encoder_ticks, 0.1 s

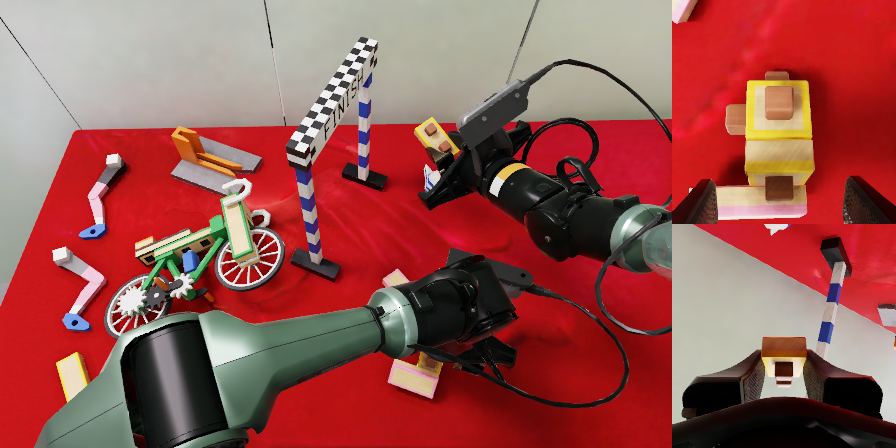R joints 20 98 -48 -12 -20 -8, 445 -140 186, 81 37 -45, -51 83 -24, 31. L joints -66 132 -105 6 66 -48, 192 -113 74, 1 0 -100, -36 -93 -1, 55. Camera 13 -3 693, 52 3 -85, -1 -100 -4
2280,3168,1502,1911,1817,1952,31,1297,3547,857,2111,2796,1503,55

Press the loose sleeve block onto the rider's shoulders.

2280,3168,1502,1911,1817,1952,0,1295,3568,884,2119,2749,1494,55
